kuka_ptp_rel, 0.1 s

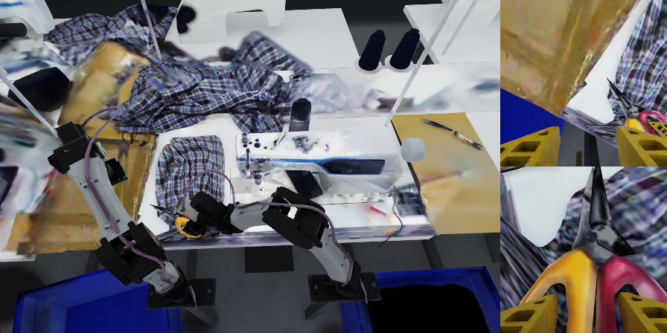R joints 63 125 72 12 -6 -5, 233 245 27, 25 72 -64, 95 -33 0, 42. L joints 34 85 95 -80 1 3, 258 421 260, 28 17 -95, 51 -86 0, 40. Camera -174 21 976, 55 0 -84, -3 -100 -2

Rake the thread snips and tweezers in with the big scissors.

R: PTP_REL {A1 0.01, A2 -0.04, A3 -0.15, A4 0.40, A5 -0.03, A6 -0.03}
R: GRIP(36.8)
L: GRIP(39.1)
